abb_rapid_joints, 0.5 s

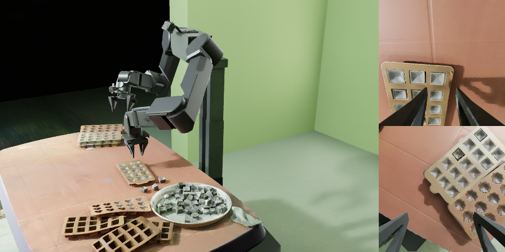R joints -5 36 22 -126 -44 1 85, 414 -167 147, 27 35 -89, 66 -74 -9, 91. L joints 48 -47 -84 106 54 -17 -73, 413 184 58, -5 -4 -100, -98 -18 6, 38. Torso joints 41. Base. Camera 749 1872 810, -30 -89 -34, -95 32 0
T_ROB_R: MoveAbsJ [-4.9,36.0,21.5,-125.7,-44.1,1.0,85.3], vmax, fine, tool0;
T_ROB_R: g_MoveTo 90.9;
T_ROB_L: MoveAbsJ [47.9,-47.3,-83.8,106.2,53.6,-17.5,-73.2], vmax, fine, tool0;
T_ROB_L: g_MoveTo 38.0;
Set_torso [41.3];
Set_base [0.0,0.0,0.0];

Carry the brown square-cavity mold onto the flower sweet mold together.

T_ROB_R: MoveAbsJ [-14.5,21.9,35.5,-119.3,-39.5,-19.2,89.2], vmax, fine, tool0;
T_ROB_R: g_MoveTo 65.2;
T_ROB_L: MoveAbsJ [45.9,-58.6,-79.6,105.0,71.0,-11.1,-63.0], vmax, fine, tool0;
T_ROB_L: g_MoveTo 38.2;
